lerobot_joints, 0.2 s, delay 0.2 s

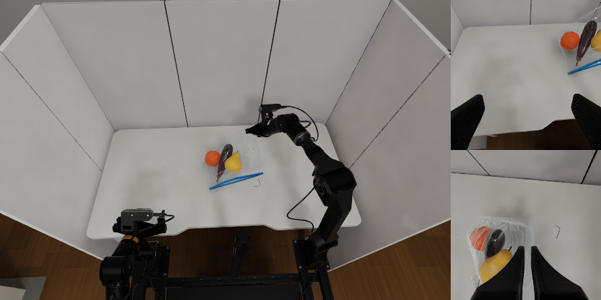R joints 19 101 -90 10 47 2, 448 -126 257, 48 34 -81, 26 -94 -24, 7. L joints -1 -1 -30 -4 67 4, 101 288 265, 84 -7 -54, -8 -100 2, 100. Camera -197 43 1056, 57 -3 -82, -5 -100 1
{"right_j1.pos": 18.5, "right_j2.pos": 100.6, "right_j3.pos": -90.1, "right_j4.pos": 10.4, "right_j5.pos": 47.4, "right_j6.pos": 2.4, "right_grip.pos": 7, "left_j1.pos": -0.6, "left_j2.pos": -0.8, "left_j3.pos": -29.7, "left_j4.pos": -3.9, "left_j5.pos": 67.4, "left_j6.pos": 4.0, "left_grip.pos": 100}

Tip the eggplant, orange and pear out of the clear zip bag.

{"right_j1.pos": 8.9, "right_j2.pos": 98.4, "right_j3.pos": -76.9, "right_j4.pos": 40.0, "right_j5.pos": 38.5, "right_j6.pos": -28.8, "right_grip.pos": 0, "left_j1.pos": -0.6, "left_j2.pos": -0.8, "left_j3.pos": -29.7, "left_j4.pos": -3.9, "left_j5.pos": 67.4, "left_j6.pos": 4.0, "left_grip.pos": 100}
